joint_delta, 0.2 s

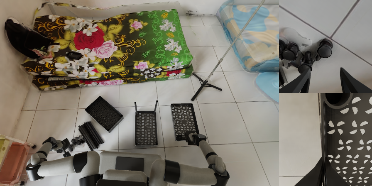R joints -39 84 -66 -94 -11 -2 -47, 311 -442 169, -1 0 -100, 100 8 -1, 2. L joints 0 91 -33 -86 -63 -38 -13, 210 526 92, 1 1 -100, -65 76 0, 45. Camera 43 -50 1379, 49 1 -87, 6 -100 2

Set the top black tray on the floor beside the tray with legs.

R574415530588486523545498 L504490505506493496501501
